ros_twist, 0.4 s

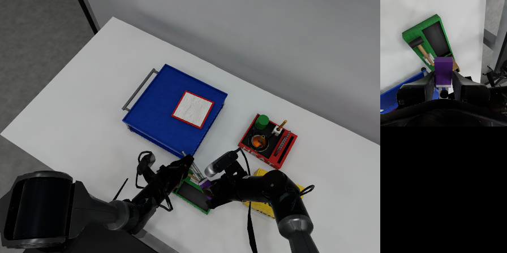R 292 7 151, -16 55 -82, -88 30 37, 27. L 325 103 155, 92 -13 -37, -31 33 -89, 7. Camera 167 1 835, 34 20 -92, 52 -86 0

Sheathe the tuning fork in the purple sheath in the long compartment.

right_twist: {linear: {x: 0.000, y: 0.000, z: 0.000}, angular: {x: 0.00, y: 0.00, z: 0.00}}
right_gripper: {position: 0.000}
left_twist: {linear: {x: -0.003, y: -0.011, z: -0.002}, angular: {x: 0.00, y: 0.00, z: 0.00}}
left_gripper: {position: 0.000}
